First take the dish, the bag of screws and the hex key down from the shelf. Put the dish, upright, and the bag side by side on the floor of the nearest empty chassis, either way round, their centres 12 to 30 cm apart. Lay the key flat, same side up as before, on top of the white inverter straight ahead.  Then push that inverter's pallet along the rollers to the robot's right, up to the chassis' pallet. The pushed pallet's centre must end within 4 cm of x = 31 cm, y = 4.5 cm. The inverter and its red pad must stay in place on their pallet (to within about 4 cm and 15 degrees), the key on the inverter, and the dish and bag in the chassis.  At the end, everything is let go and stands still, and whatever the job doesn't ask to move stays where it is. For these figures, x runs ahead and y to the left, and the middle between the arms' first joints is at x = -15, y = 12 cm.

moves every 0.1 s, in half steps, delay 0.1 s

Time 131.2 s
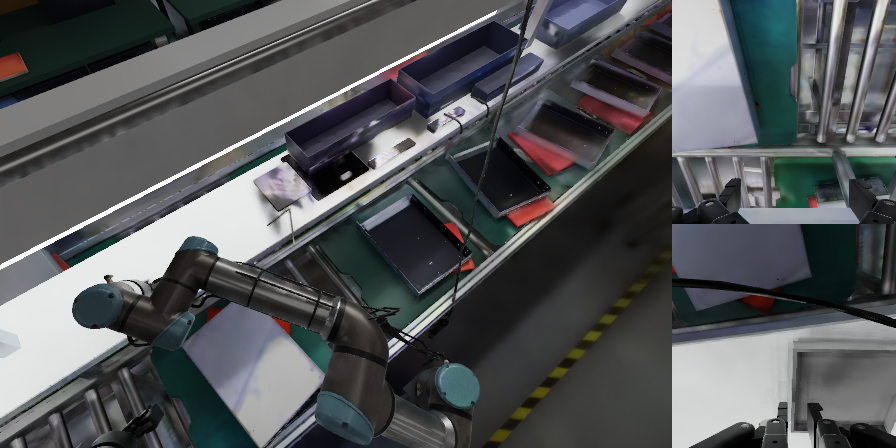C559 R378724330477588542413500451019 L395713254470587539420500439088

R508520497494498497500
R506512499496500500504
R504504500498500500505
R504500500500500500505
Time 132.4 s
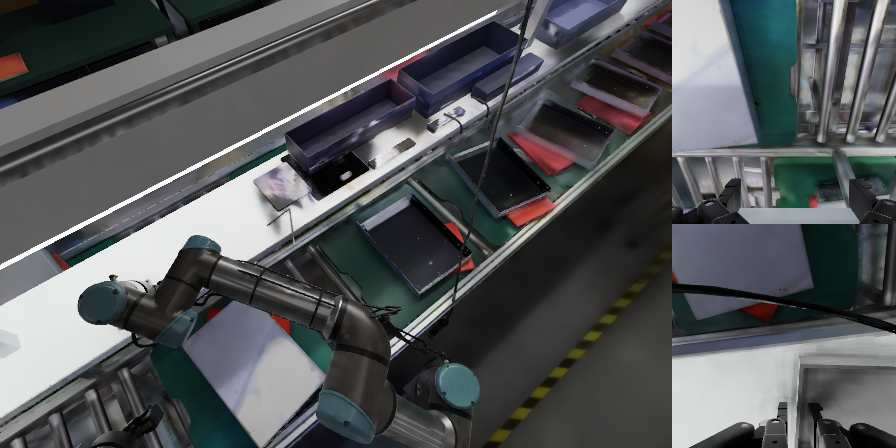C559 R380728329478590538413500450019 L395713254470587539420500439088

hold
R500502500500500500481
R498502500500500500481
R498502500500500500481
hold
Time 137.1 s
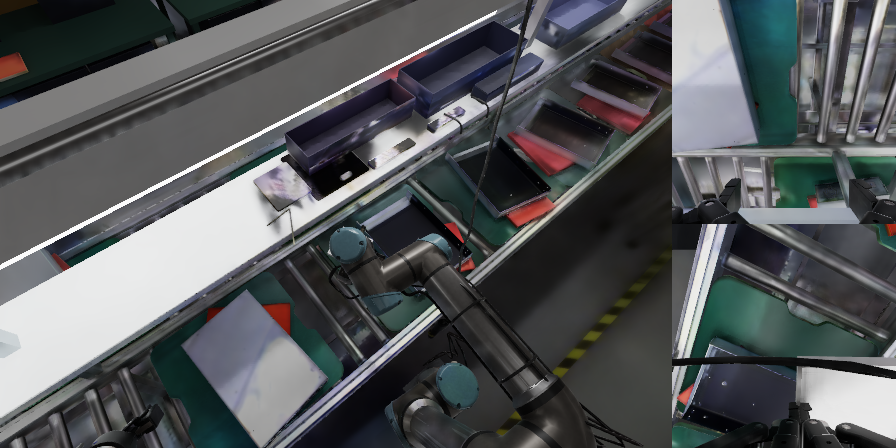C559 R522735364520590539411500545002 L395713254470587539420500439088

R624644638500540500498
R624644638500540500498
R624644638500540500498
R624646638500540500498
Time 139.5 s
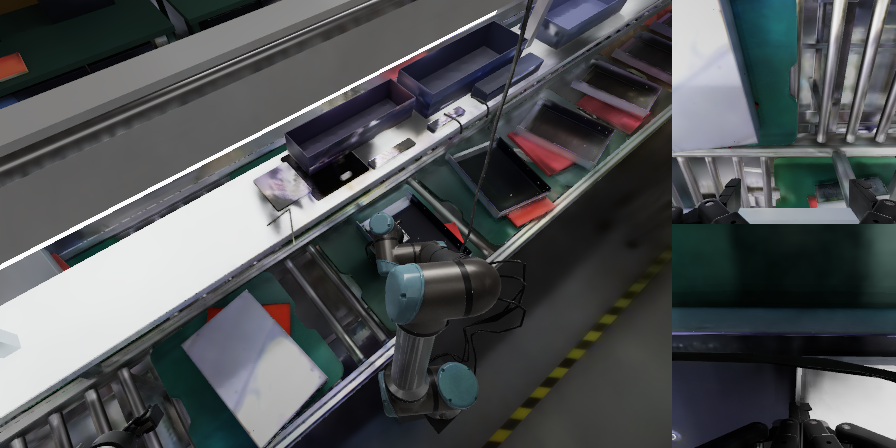C559 R564811412536590526441500581002 L395713254470587539420500439088

hold
R500498500500500500540 L507500513500502500460
R500496500500500500540 L513500524498502500460
R500484500500500500540 L533500560496506500460
R500470500500500500540 L551502593496510498490
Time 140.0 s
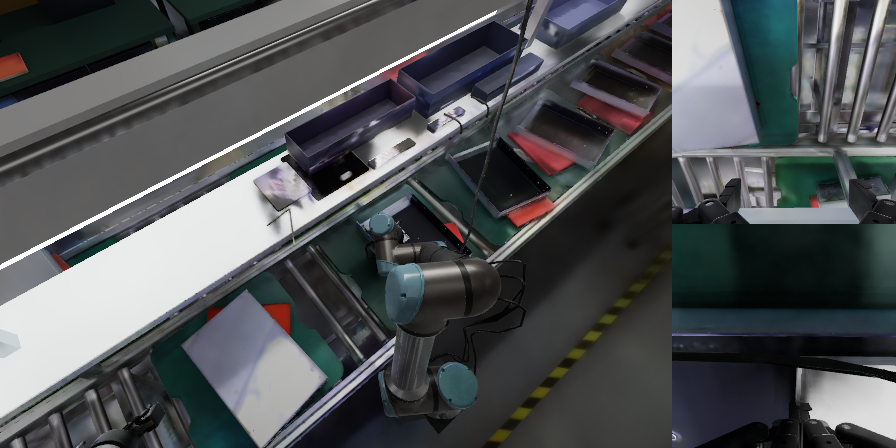C559 R564811412536590526441500581006 L396713255470587539420500440081

R500432502500498500540 L573502632494514497460
R498398502500498500532 L591502660492516497467
R488356501500488500518 L603502682490518497480
R476324497500478500513 L610502693490520497480
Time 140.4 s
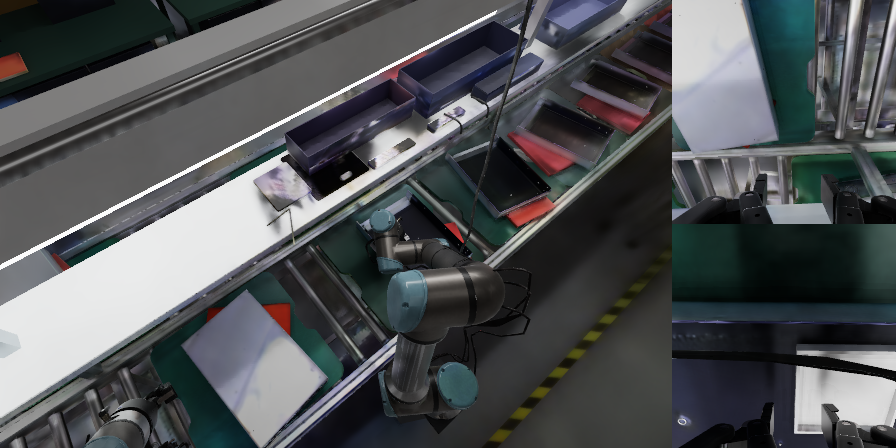C559 R564805411536590525441501581044 L403714269473588539417499444043

R459304491500460500510 L613504699490520497491
R445292487500446502500 L617504701491520495500
R433290484500436502500 L617504701491520495500
R426288481500428502500 L616504703491520495500
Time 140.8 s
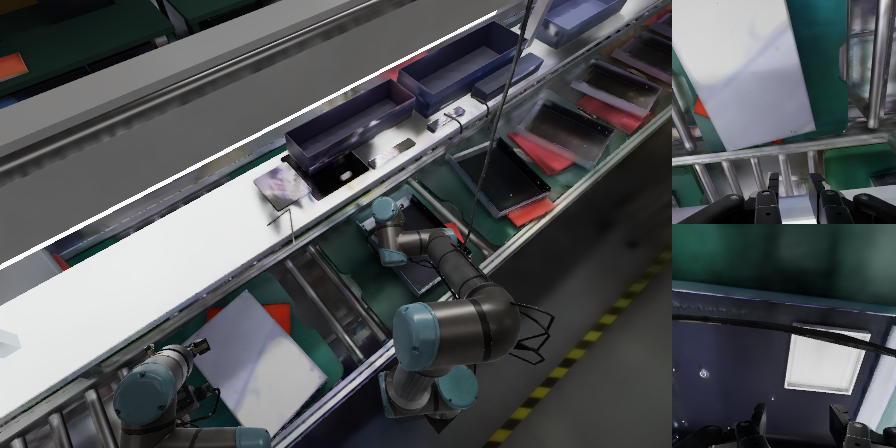C559 R560783411532590530430501572055 L417714293478590537413499451028

R420288478500424502500 L618504704491520495500
R418288478500422500500 L618504704491522495500
R418288476500420500500 L618504704491522495500
R416288476500420500500 L616506703490522497500
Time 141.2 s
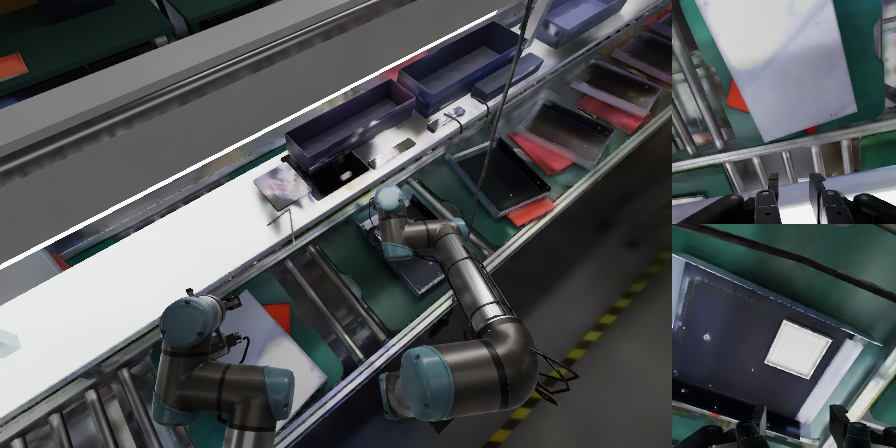C559 R551758409520590537412500547055 L430714317483592535409499459028

R422298477500424500500 L616506703490522497500
R426310479500428500500 L616506703490522497500
R436336480500438500500 L616506703490520497500
R444360483500448502500 L617506701489520495500
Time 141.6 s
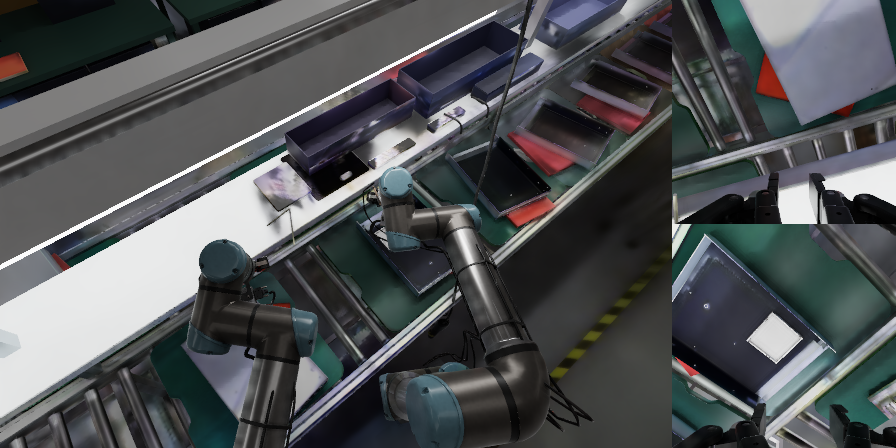C559 R541734406508591542401501517055 L444714342487594533406499467028

R457392487500460502500 L613508695491520495500
R469420490500470502500 L608508688491520495500
R481448494500482500500 L597508665490518497500
R488468497500488500500 L583508645492516497500
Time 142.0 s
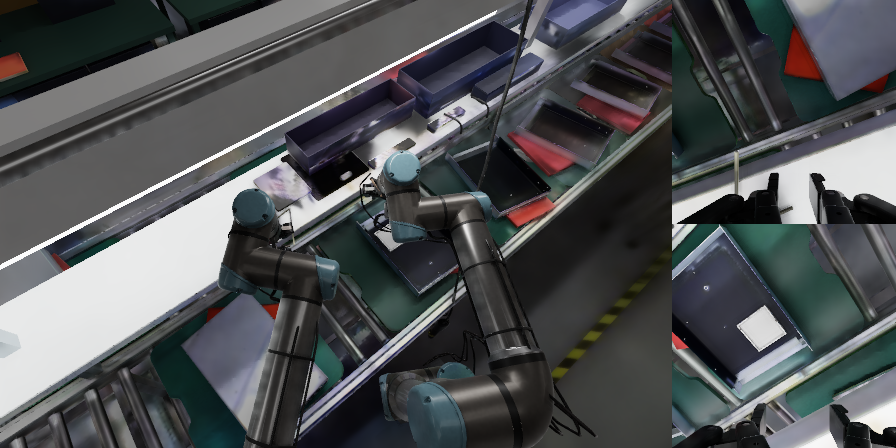C559 R536720404499591542400500498055 L457715366492595530403499475028

R494482499 L565506611494512497500
R496490500 L548506582496508498500
R498494500 L530504552496506500500
R498496500 L518504530
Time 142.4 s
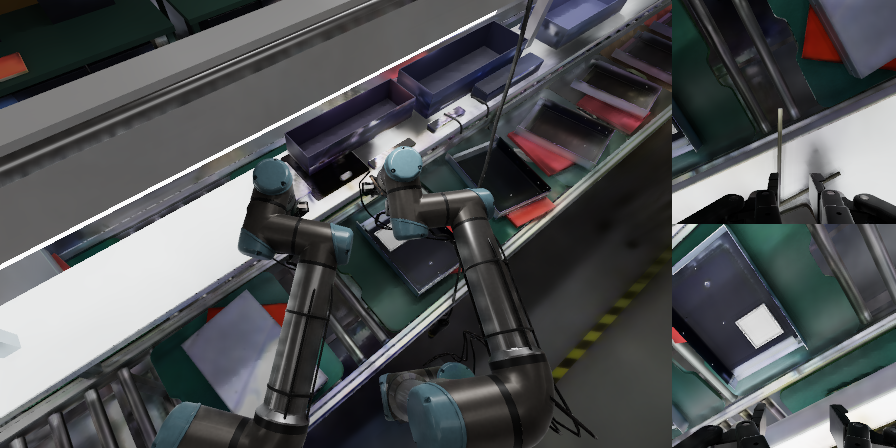C559 R535717404498591542400500495055 L466715380494596528402500480028

L510504515
L505502507
L503502504
hold
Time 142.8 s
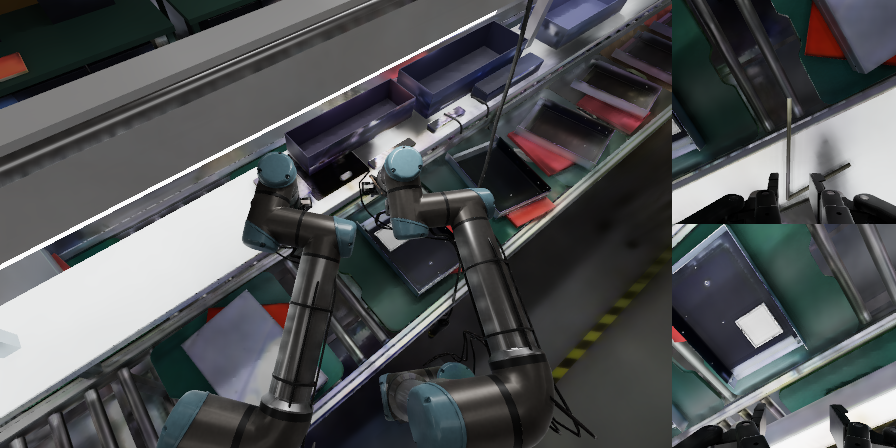C559 R535717404498591542400500494055 L467715383494596527402499482028

hold
hold
hold
hold
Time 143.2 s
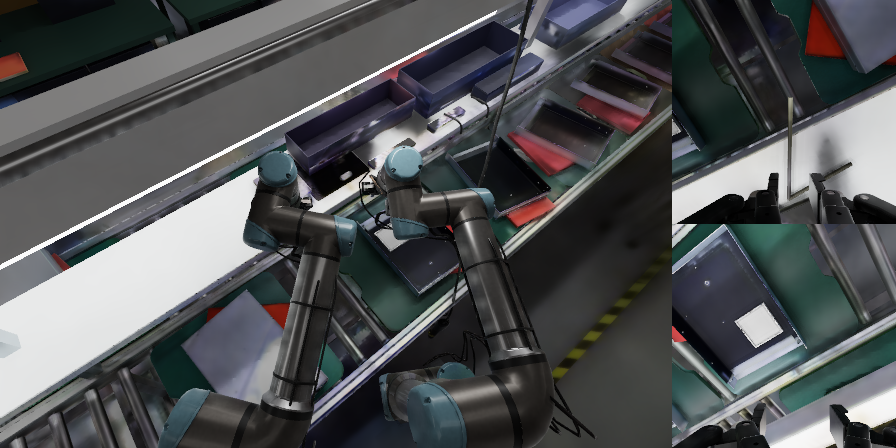C559 R534717404498591542400500494055 L468716383494596526402499482028

hold
L500512498496500498488
L500526498492500497488
L500552498482498496488
L500574500474498495490
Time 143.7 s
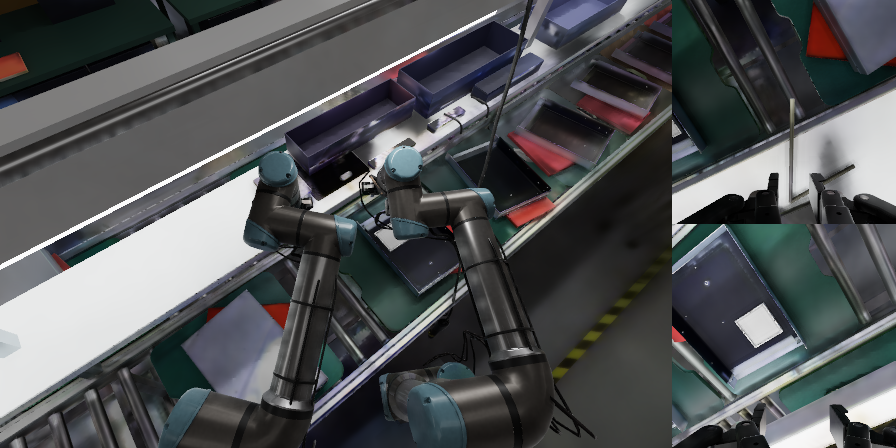C559 R534717404498591542400500494055 L468717383495597525402500482023

L500576500476498495500
L500574500480498496500
L500558500486500498500
L498546500492500499500
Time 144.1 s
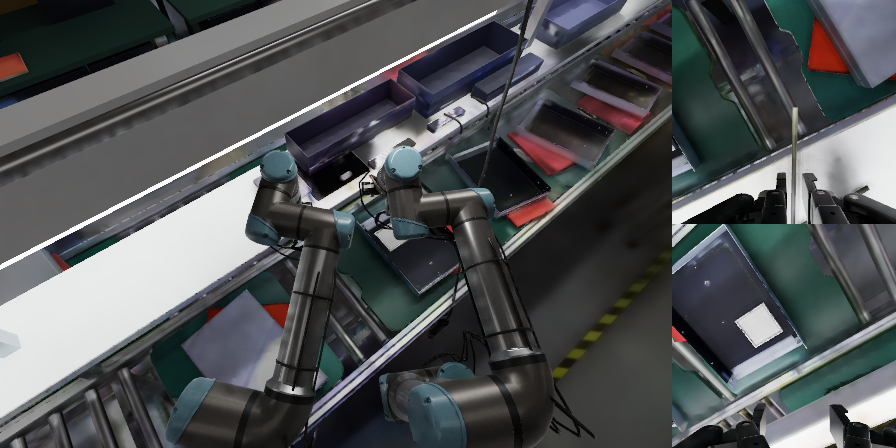C559 R534717404498591542400500494055 L468725383497599516402500482016

L498530500
L498520500
L498512500
L498510498
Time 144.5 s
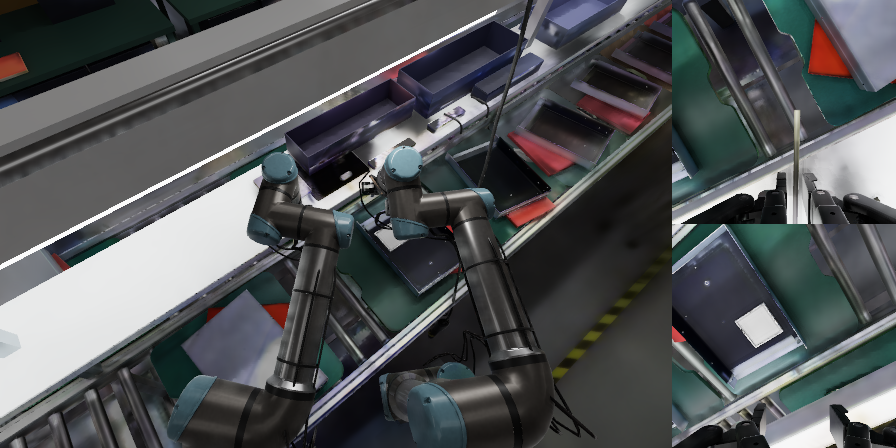C559 R534717404498591542400500494055 L468729383497599514402500482016

L498508498
L498508498
L498508498
L498508498
L498508498
L498508498
L498508498
L498508498
L498508498
L498506500498500500484
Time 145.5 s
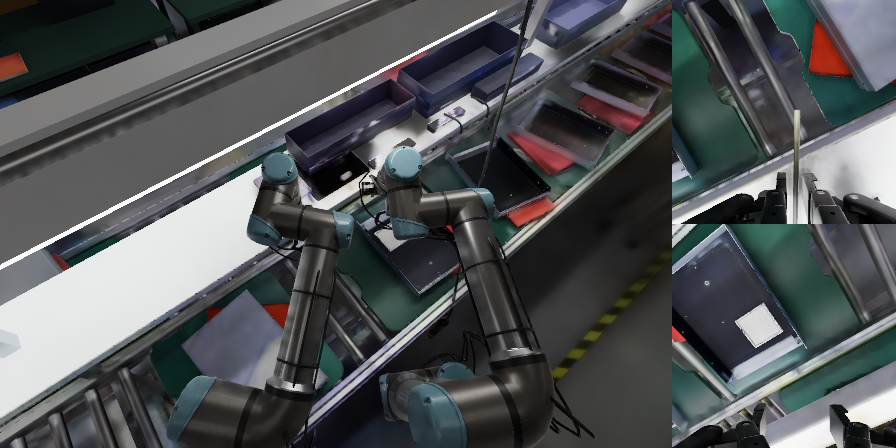C559 R534717404498591542400500494055 L468729383497599514402500482016

L498502500498500500484
L498502500498500500484
hold
L496490500
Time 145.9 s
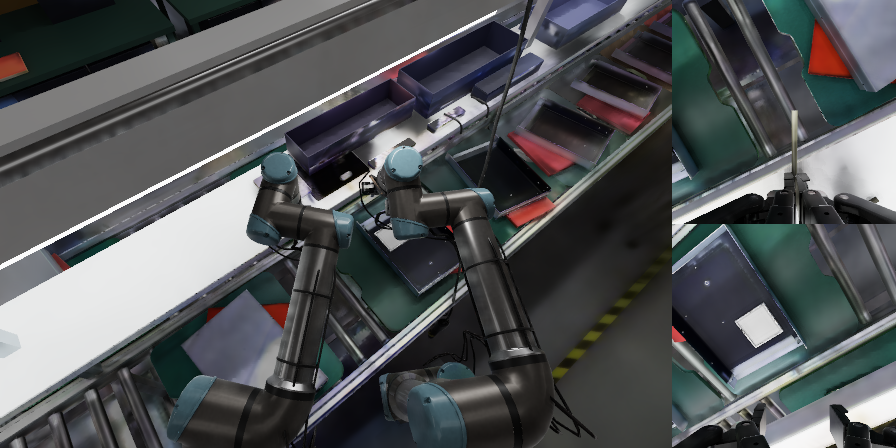C559 R534717404498591542400500494055 L468729383497599514402500482004

L496482500
L496466500
L496454500
L498456500
